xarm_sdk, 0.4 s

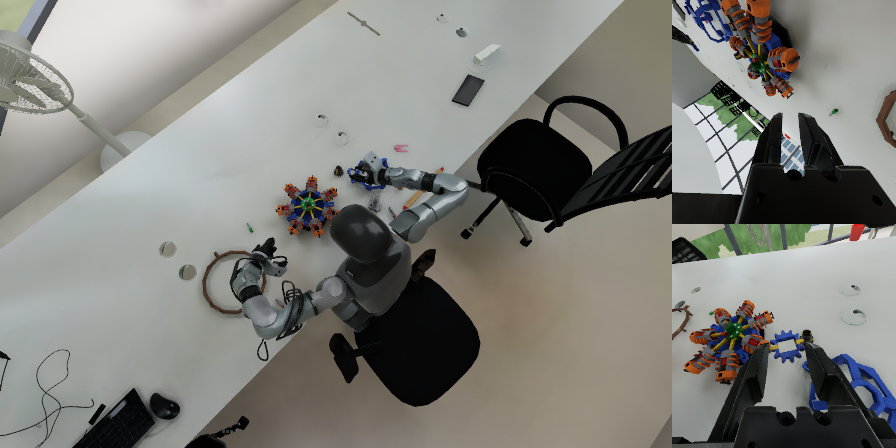R 278 -215 147, 81 36 -47, 30 -93 -21, 38. L 285 169 151, 42 -63 -65, 11 75 -66, 17. Camera -76 196 1235, 23 -20 -95, -68 -74 -1
right.set_servo_cartesian([278.4, -215.0, 146.5, -156.4, -59.1, -2.8])
right.set_gripper_position(396)
left.set_servo_cartesian([284.6, 168.9, 151.4, -134.6, 22.7, -167.0])
left.set_gripper_position(174)

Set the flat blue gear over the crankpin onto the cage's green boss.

right.set_servo_cartesian([297.6, -130.4, 130.5, -163.0, -59.9, 20.5])
right.set_gripper_position(0)
left.set_servo_cartesian([284.7, 169.0, 151.6, -134.6, 22.7, -166.9])
left.set_gripper_position(178)
